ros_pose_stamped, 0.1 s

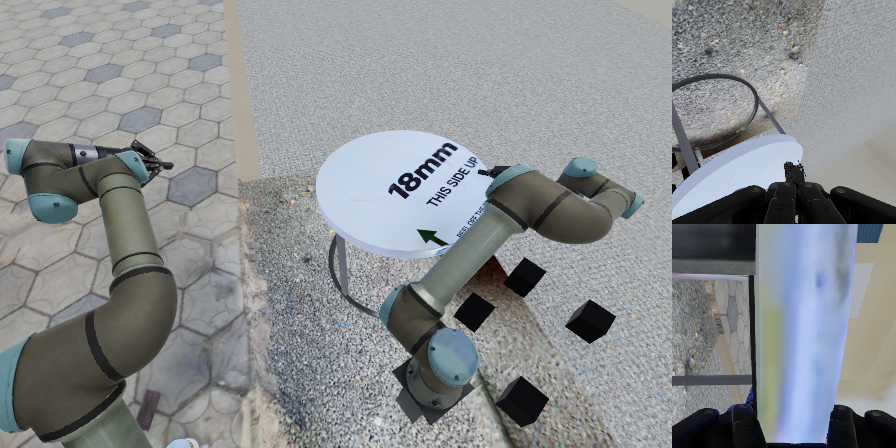R 405 -807 485, 83 55 -4, 3 2 100, 47. L 791 120 698, 11 -84 -54, 83 -22 51, 1. Camera -69 118 1321, 53 -34 -77, -54 -84 0
right_pose: {position: {x: 0.4053, y: -0.8071, z: 0.4851}, orientation: {x: 0.339, y: 0.635, z: 0.611, w: 0.329}}
right_gripper: {position: 0.0471}
left_pose: {position: {x: 0.7906, y: 0.1200, z: 0.6984}, orientation: {x: 0.760, y: 0.438, z: -0.185, w: 0.444}}
left_gripper: {position: 0.0008}

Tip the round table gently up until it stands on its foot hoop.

right_pose: {position: {x: 0.4064, y: -0.8080, z: 0.4841}, orientation: {x: 0.337, y: 0.634, z: 0.612, w: 0.331}}
right_gripper: {position: 0.0323}
left_pose: {position: {x: 0.7906, y: 0.1200, z: 0.6985}, orientation: {x: 0.760, y: 0.437, z: -0.185, w: 0.444}}
left_gripper: {position: 0.0004}
